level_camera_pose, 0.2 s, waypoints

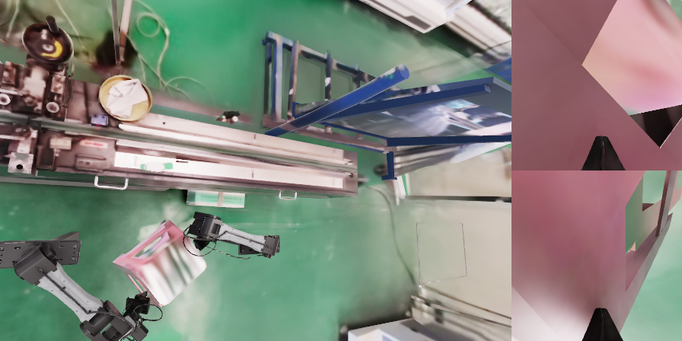R 417 1453 -168, -18 83 -53, 77 45 45, 0. L 171 1449 -376, 48 80 35, -88 46 16, 0. Camera 1100, 47 87 17, 88 -47 0
R604863208482583447577545545000 L543862156548580535412546516000

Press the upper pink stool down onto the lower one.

R603863208481583447576547545000 L540866159547580537412544517000
